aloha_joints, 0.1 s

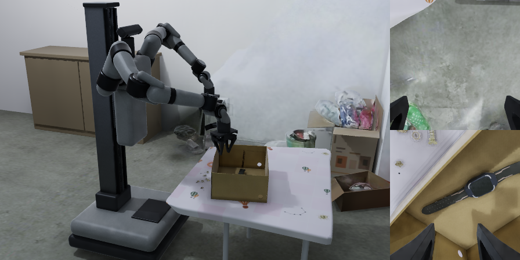R joints -62 39 -66 -87 -26 -16 -73, 488 -118 154, 5 -1 -100, 56 83 2, 40. L joints -61 101 -81 -129 -4 19 -55, 266 349 171, 0 0 -100, -100 -2 0, 89. Camera 917 -1654 830, -32 88 -34, 94 34 0
[-1.071, 1.768, -1.405, -2.258, -0.068, 0.328, -0.952, 0.99, -1.083, 0.677, -1.144, -1.517, -0.452, -0.278, -1.267, 0.45]

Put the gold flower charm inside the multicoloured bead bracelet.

[-1.071, 1.768, -1.405, -2.258, -0.068, 0.328, -0.952, 0.99, -1.103, 0.750, -1.165, -1.560, -0.508, -0.460, -1.217, 0.39]
